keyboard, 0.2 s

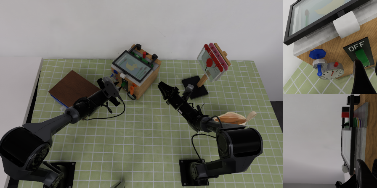R 143 667 375, -63 0 78, 1 100 0, 13. L -59 709 388, 55 41 73, 62 38 -68, 19. Camera 851, 7 90 44, 100 -7 0

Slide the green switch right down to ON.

L> x19
